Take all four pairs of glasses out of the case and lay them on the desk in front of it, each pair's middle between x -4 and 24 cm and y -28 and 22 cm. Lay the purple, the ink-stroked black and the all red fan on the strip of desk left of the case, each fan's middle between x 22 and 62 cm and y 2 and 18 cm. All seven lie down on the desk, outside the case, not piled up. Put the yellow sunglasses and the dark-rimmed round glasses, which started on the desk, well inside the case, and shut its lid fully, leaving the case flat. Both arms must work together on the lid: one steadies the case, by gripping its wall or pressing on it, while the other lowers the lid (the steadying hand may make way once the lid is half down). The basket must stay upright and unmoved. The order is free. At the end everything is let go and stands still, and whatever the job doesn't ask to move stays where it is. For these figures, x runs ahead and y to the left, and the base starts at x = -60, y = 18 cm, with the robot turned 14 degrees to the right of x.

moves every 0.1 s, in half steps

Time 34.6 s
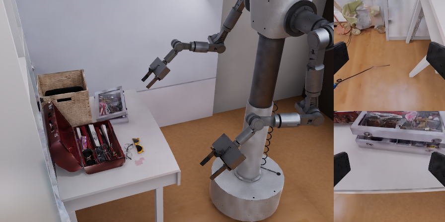C534 R465777736432568473465503594094e590734789 L547783541429564472465502594094e679736586 E500550

R505500498502496501500e502500501 B500500497
R524506492509488499500e508502507
R544504477515478499500e513504511
R565502468521466501500e520504516
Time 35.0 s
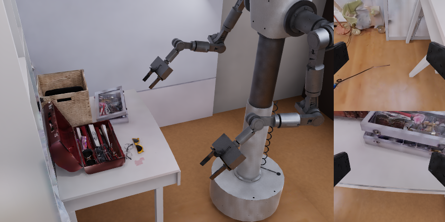C534 R470775731435569469453495588094e591734791 L547783541429564472465502594094e679736586 E500550

R582500461525456502500e526504522
R601504453528448504500e529504525
R617504452530444504500e531504526
R629504452532440505500e530504528
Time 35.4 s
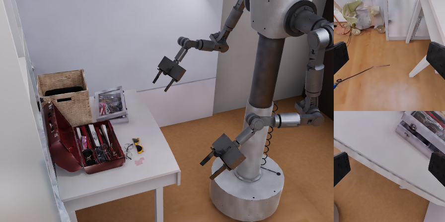C534 R492774720446574461423475559094e597735795 L547783541429564472465502594094e679736586 E500550

R641504455532434505500e530502528
R645504462530434504500e530502528
R647504469526434505500e530500528
R640502477521438505500e530500528
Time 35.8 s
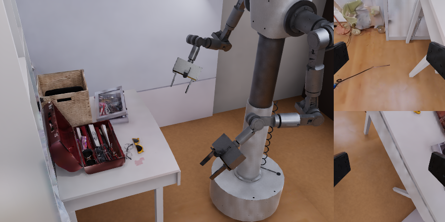C534 R522773711463581454408462508094e602735800 L547783541429564472465502594094e679736586 E500550

R625504487520448505500e525500524
R606504493516456503500e521500518
R582504497511466504500e518500515
R548504502506480502500e511500510
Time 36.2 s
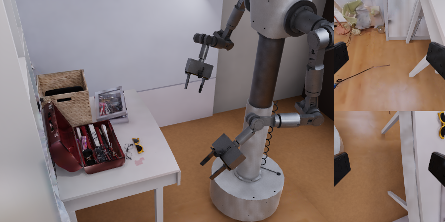C534 R542773708473584453412459476094e606735804 L547783541429564472465502594094e679736586 E500550

R520506505503494499500e505500504
R507506505
R502504505
R502506505
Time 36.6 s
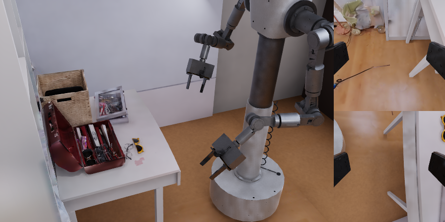C534 R544773709474584453413459474094e606735805 L547783541429564472465502594094e679736586 E500550

R502506505
R503502503
hold
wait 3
L500502500502498501500e498500499
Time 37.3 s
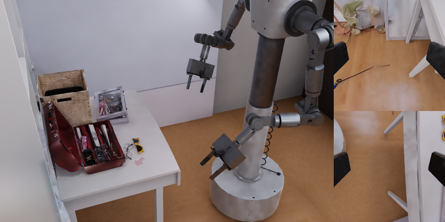C534 R544773709475585453412459474094e607735805 L547783541429564472465502593094e679736586 E500550

L501506498507494498500e492500499
L501510498512488496500e483500500
L499512497518480496500e474500501
L499514497525476496500e468500501
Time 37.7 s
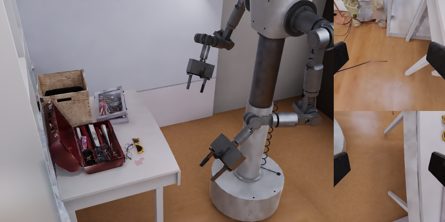C534 R544773709475585453412459474094e607735805 L547785541433569471454493589094e675736586 E500550

L500514500530472494500e460498501
L502514505532466492500e455498501
L504514508533462490500e451496500
L504512512536458489500e445494500
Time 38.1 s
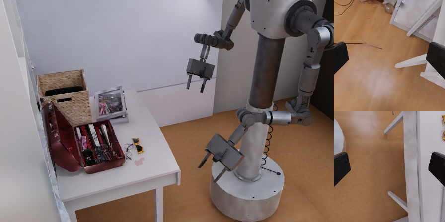C534 R544773709475585453412459474094e607735805 L548788541446580473432477569094e666735586 E500550

L505508517536456489500e442492501
L509504522534454487500e442490503
L512498526534452487500e440488502
L511492529533452486500e442486501
